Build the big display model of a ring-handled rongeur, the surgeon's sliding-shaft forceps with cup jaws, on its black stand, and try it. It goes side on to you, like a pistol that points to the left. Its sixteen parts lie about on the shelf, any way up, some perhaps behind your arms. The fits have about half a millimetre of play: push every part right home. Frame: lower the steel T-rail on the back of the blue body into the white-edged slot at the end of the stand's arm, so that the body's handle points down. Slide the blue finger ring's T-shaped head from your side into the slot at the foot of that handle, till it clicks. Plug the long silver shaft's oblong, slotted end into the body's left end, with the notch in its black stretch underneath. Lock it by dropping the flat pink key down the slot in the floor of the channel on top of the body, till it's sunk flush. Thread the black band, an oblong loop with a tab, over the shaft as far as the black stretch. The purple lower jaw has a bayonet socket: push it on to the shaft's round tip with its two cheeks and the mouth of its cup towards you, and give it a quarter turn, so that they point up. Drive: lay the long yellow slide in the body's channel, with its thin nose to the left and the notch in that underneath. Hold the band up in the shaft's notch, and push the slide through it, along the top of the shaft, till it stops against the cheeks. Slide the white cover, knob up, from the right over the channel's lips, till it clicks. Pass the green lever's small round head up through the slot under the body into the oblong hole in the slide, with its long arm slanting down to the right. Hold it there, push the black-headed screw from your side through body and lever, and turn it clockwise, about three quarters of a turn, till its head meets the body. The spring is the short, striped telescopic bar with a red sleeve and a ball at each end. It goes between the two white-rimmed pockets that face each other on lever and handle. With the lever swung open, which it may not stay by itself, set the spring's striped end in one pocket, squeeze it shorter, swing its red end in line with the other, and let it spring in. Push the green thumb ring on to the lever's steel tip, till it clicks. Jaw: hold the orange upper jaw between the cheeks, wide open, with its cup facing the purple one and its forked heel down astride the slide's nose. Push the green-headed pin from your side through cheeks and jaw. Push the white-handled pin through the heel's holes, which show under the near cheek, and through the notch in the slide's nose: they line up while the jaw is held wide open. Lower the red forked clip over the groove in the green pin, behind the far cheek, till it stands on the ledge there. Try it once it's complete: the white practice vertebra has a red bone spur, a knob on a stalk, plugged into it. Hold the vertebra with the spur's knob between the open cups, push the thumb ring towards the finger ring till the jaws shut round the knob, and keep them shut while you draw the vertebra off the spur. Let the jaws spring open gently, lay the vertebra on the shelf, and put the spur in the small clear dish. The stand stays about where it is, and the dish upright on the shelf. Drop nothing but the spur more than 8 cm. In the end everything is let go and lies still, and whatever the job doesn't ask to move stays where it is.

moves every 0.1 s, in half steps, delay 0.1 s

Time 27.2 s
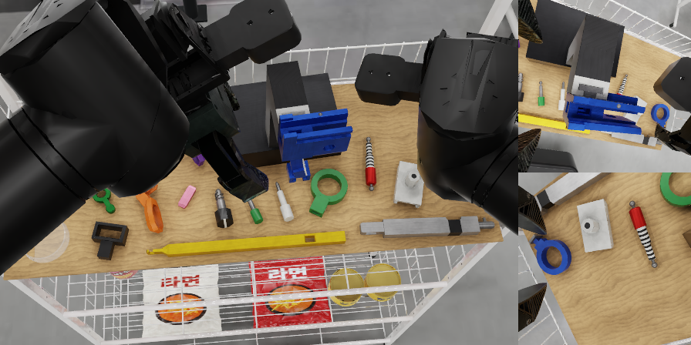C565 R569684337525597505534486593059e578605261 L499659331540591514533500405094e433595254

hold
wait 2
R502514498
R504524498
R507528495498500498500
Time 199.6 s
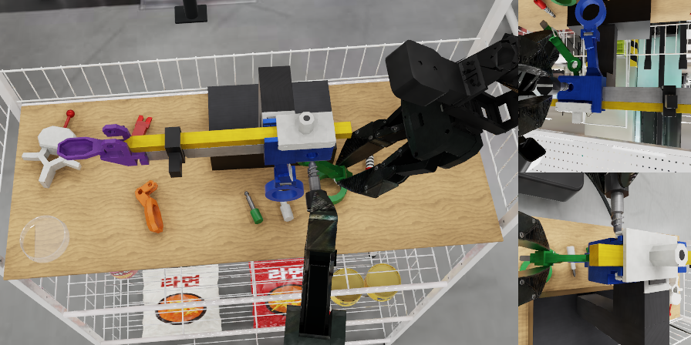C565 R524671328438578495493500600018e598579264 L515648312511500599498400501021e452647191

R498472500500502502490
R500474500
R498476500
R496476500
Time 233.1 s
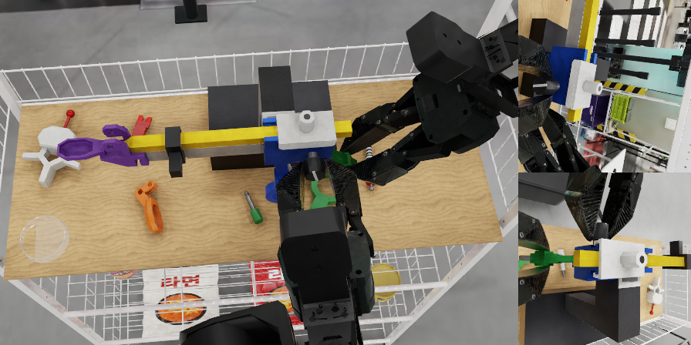C565 R524662328434575493491501600018e601576263 L514649322497537593598485509021e433620239

L498500502499500538490
L498500502499500538490e530510501
L498500502498500540490e544558462
L498500502497500536490
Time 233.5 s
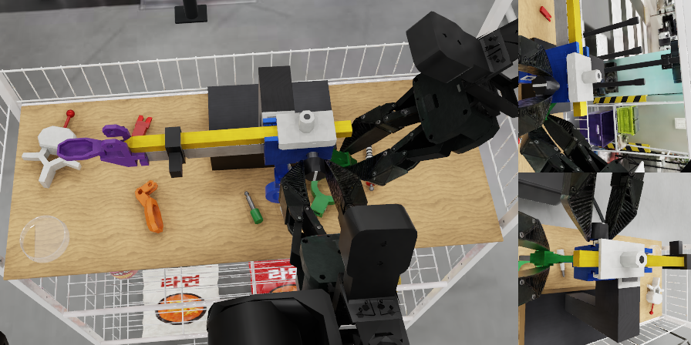C565 R524662328434575493491501600018e601576263 L514649322488537592599509509021e438619243

L498502502495498534490
L498500504497500536490
L498500502497500534490
L498500502497500532490e552520479
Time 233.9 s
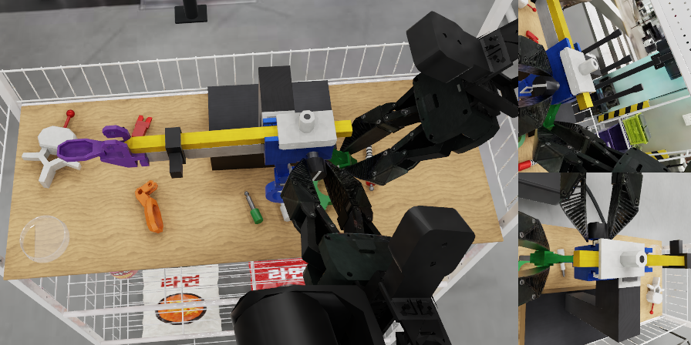C565 R524662328434575493491501600018e601576263 L513648322478533592592539508021e450630233

L498500502498498524490
L498500502498498518490
L498500500499500512490
hold
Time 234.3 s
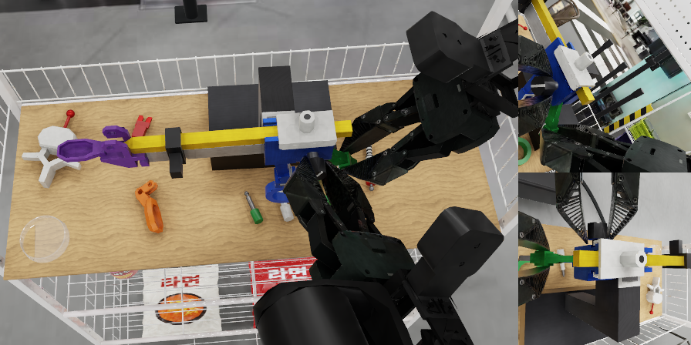C565 R524662328434575493491501600018e601576263 L513648322473530591584553508021e457632231

hold
hold
R500500498500500500514 L500500500500500500516
R500500498500500500512 L500500500500500500516
R500500500500500500510 L500502498500500502514
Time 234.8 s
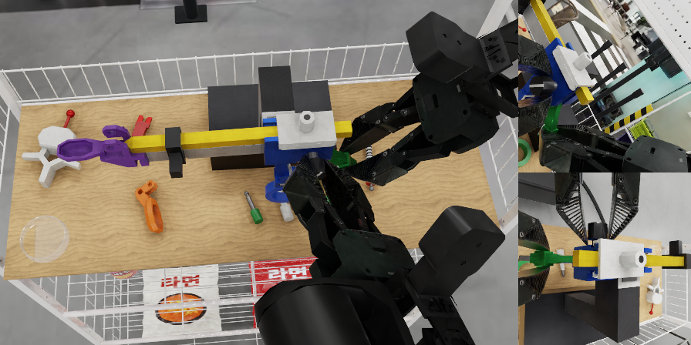C565 R524662327434575493490501600022e601576263 L513648323472530591584553508025e458632231

R508504503 L505508492498502502506
R508504503 L505510492
R506504501 L503508494
R506504501 L500506496
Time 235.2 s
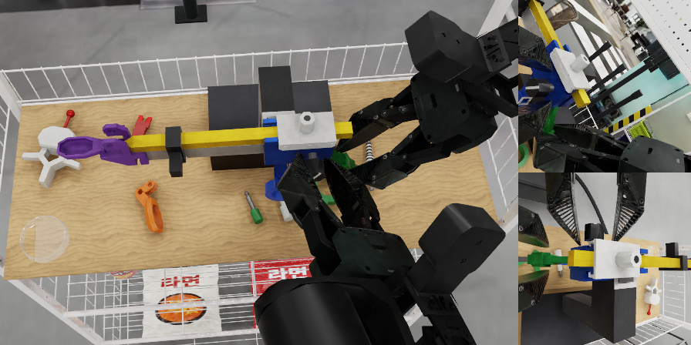C565 R523662327434574493490501600028e601576263 L513647323472529591584554508035e458632231

R504504500 L500504498
R518486502 L501504494501500494500
R532470503 L503504490501500486500
R553470497507494495500 L503502486502500478500
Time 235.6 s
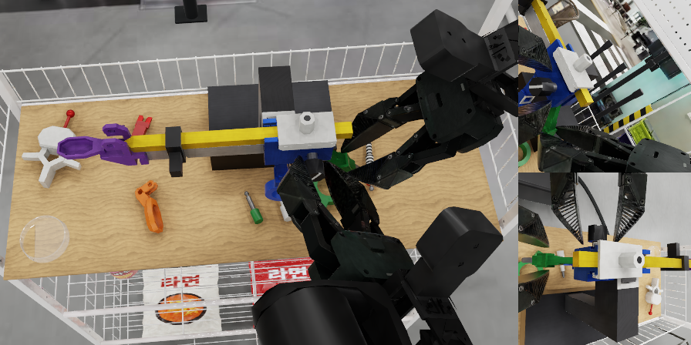C565 R525661327434575492490501600028e602576263 L513648322473530591585553508035e457633231

R563480488513486491500 L501498486502500476500e495526461
R560486483513484493500 L499498488502500478500e500526460
R560496483515484489500 L501502484500500474500
R564508480520480484500 L501500484501498470500
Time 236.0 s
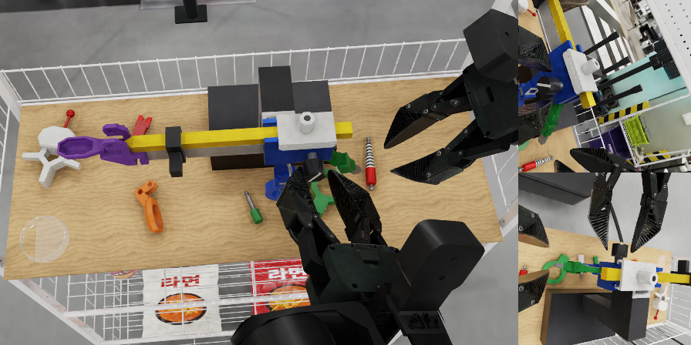C565 R538657326439579494482494598028e610571258 L514648319479533592593537508035e455637224

R547506486515484489500e530498479 L499500488502498478500
R541512490515486487500e526500482 L499502486502504476500
R545522490520482480500 L498504482501508468500
R549528490522480476500 L490512479498518472500e436512454
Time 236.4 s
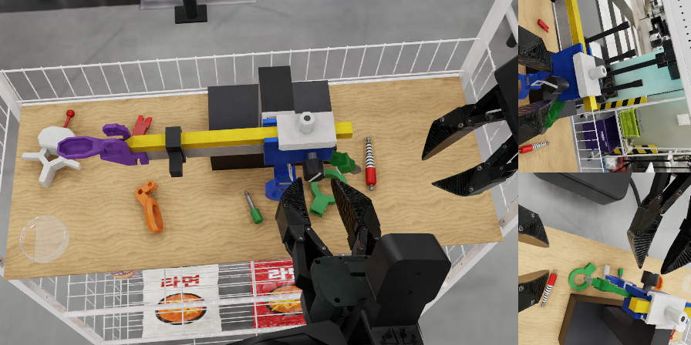C565 R550660323450586498469484594028e616569254 L514649316487535593598519507035e449639218

R547528492522482474500 L485518483498530482500e415502460
R543532494524484474500 L475522488497534492500
R537532493524484474500 L475520490498536496500
R529532491524484476500 L477518492498536498500
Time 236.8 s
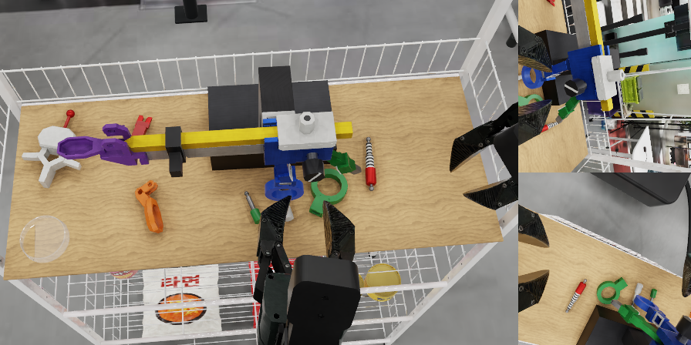C565 R560667323467594509454476585028e619566251 L512654313511538592599507484035e433639211

R519532492526484476500 L477522492498536498500
R509534491526484476500 L476518498498536498500
R501534488526484478500e509512493 L472520500498536498500
R491534489528486480500e504518498 L472520504500536498500
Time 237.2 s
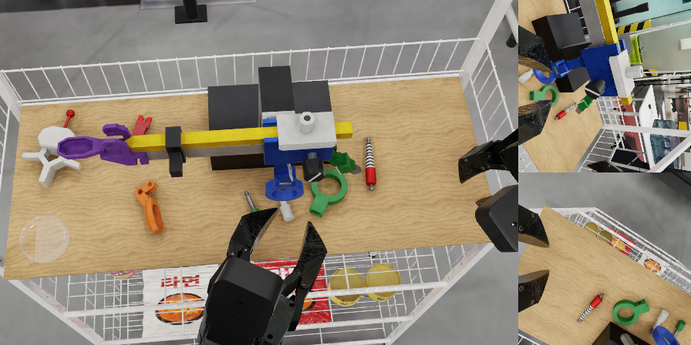C565 R565673323483595526440469574028e621565250 L508659310537540584590505458035e415631208

R481536486530488483500 L467526507500536498500
R472534481530486483500 L469528511500536498500
R468534477530486483500 L467530515500536498500
R464530475532486483500 L464532517500534498500
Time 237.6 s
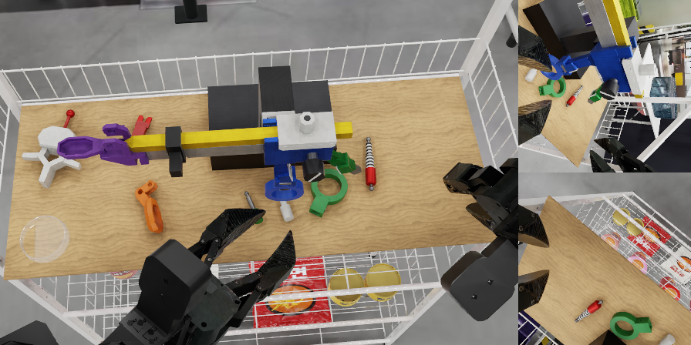C565 R563678323493588547430462560028e619569251 L504664310560539570575502434035e404622208

R461528468531486485500 L462534523502534498500
R453522462529486487500 L464534523502536498500
R449518459529488487500 L462536525500534498500
R445510461533486489500 L464532525500532496500
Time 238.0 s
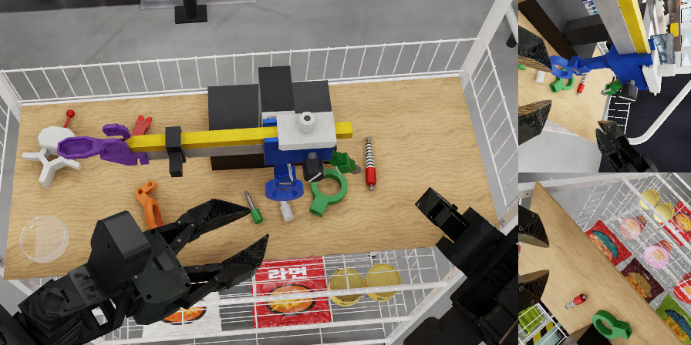C565 R555681320497574567421457544028e610576258 L498670313578536550554501416035e403620211

R449508461533486491500 L466532525500530496500
R457502466533484495500e436566514 L470526521502524498500
R460494474532482499500e468574493 L474520520502516500500
R478496480530482499500 L485510513500508500500
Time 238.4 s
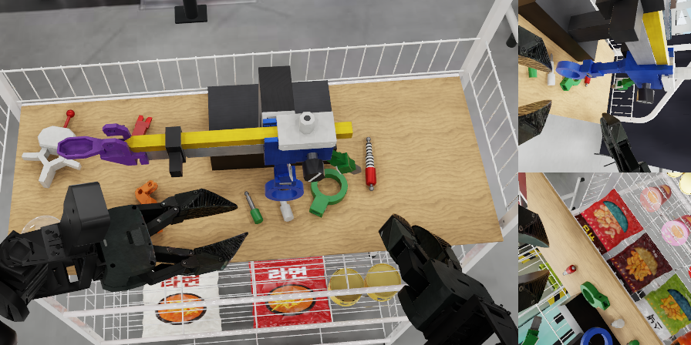C565 R544678315491554584415451522028e596588263 L494675315588534533535500406035e409621219

R481494484530480501500 L493504507
R487488491532482503500
R490486495532482503500
R476472498534484503500
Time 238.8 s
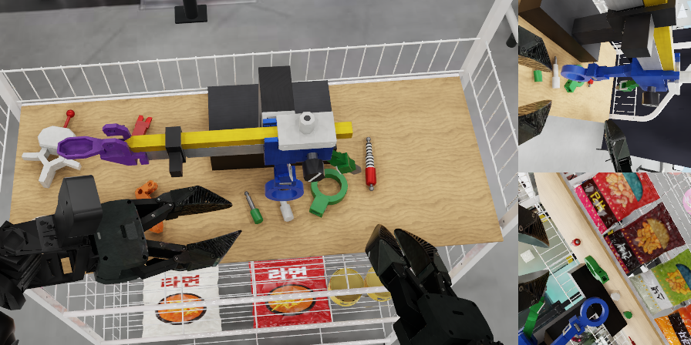C565 R538675313478535591415447500028e598600258 L492676316589534531533500406035e411622221

R466458499536488505500
R459454506528500502500e498542476
R457452508518510502500
R457444512516514501500
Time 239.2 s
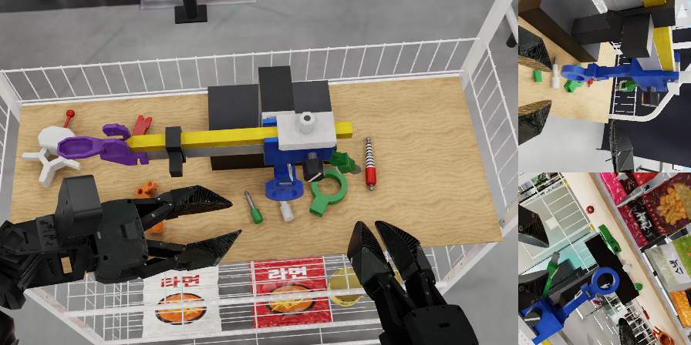C565 R530665312470512595417448480028e599610252 L492676317589534531533500406035e411622221

R469464509510508501500e502526480
R469468509506512503500e502528478
R473470506504518502500
R463462507504516502500
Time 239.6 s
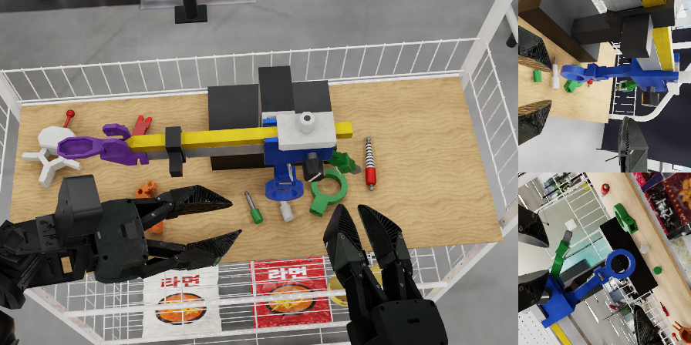C565 R524657314479505598415450484028e598614249 L492676317589534531533500406035e411622221

R471470506502512500500
R478476504502508502500
R480482502502508502500e491518487
R484486501502506500500e495522484
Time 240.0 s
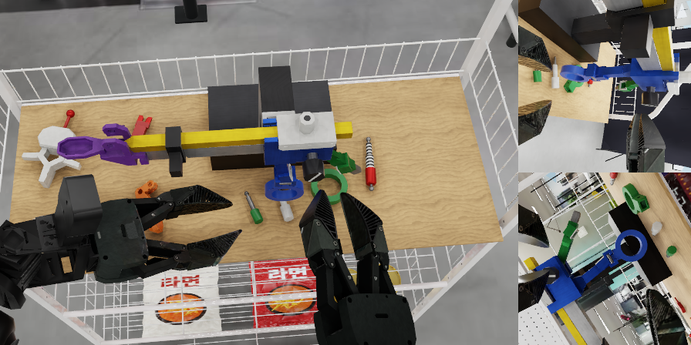C565 R519652315487502599414450490028e593616250 L492676317589534531533500406035e411622221

R488488501500506502500
R490488501502506500500
R486488501
R488492501500504500500
